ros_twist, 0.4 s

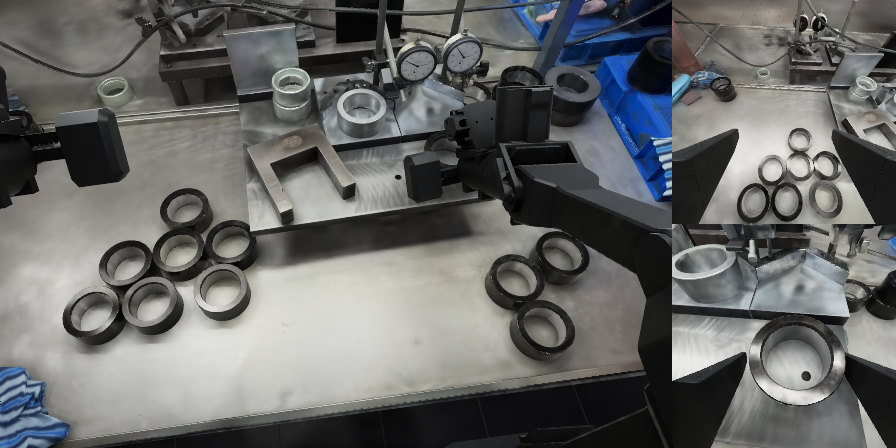R 436 -230 105, 76 12 -64, 15 -99 -1, 86. L 351 238 289, 78 3 -62, 4 -100 1, 86. Camera 10 -11 628, 54 -6 -84, -12 -99 -1

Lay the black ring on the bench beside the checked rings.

right_twist: {linear: {x: 0.004, y: 0.001, z: 0.005}, angular: {x: -0.11, y: 0.72, z: 0.01}}
right_gripper: {position: 0.086}
left_twist: {linear: {x: 0.000, y: 0.000, z: 0.000}, angular: {x: 0.00, y: 0.00, z: 0.00}}
left_gripper: {position: 0.086}
